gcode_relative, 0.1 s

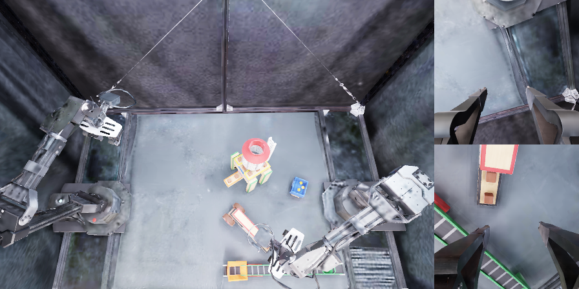R -142 -178 81, 28 0 -96, 81 -54 23, 58. L 187 400 235, 0 0 -100, 34 94 0, 55. Camera -188 18 1056, 40 2 -92, 0 -100 -2

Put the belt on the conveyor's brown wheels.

T1 G91 G1 X-7.7 Y3.9 Z0.8 A-0.9 B1.6 C3.4 S59.4
T2 G91 G1 X0.0 Y0.0 Z0.0 A0.0 B0.0 C0.0 S55.4
